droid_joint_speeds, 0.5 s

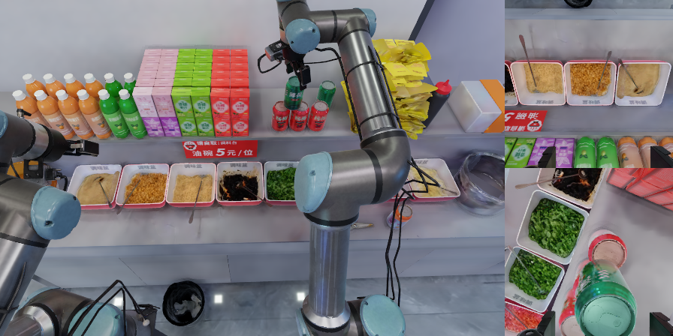R joints 96 -57 41 -77 -102 74, 710 -197 497, 8 -19 -98, 93 37 0, 87. L joints 72 -127 112 -104 -81 -17, 377 410 546, 50 0 -87, -1 100 -1, 88. Camera -115 -7 1170, 57 -3 -82, -3 -100 2

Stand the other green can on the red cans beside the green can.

[0.00, -0.01, 0.01, 0.00, 0.00, 0.00, 0.00, 0.00, 0.00, 0.00, 0.00, 0.00, 0.00, 0.00]
